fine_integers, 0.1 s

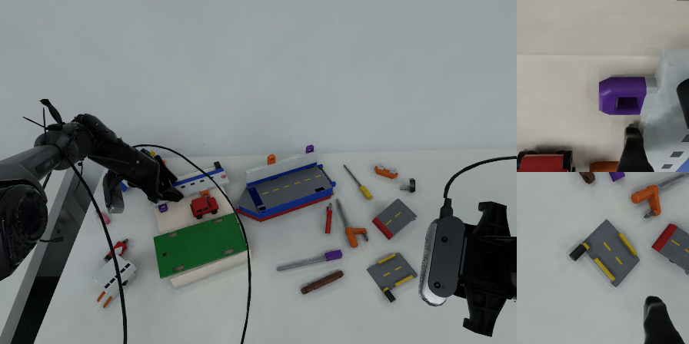R 245 -205 185, 55 9 -83, 82 -27 51, 33. L 493 234 54, 18 -47 -87, 93 37 -1, 45. Camera 37 36 585, 68 1 -73, -1 -100 -3
24502,-20490,18478,21860,16944,7386,3267,49331,23359,5419,15033,22227,-4127,4547

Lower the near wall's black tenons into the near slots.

24802,-19469,18824,19524,18840,6588,3200,49332,23360,5411,15034,22229,-4127,0
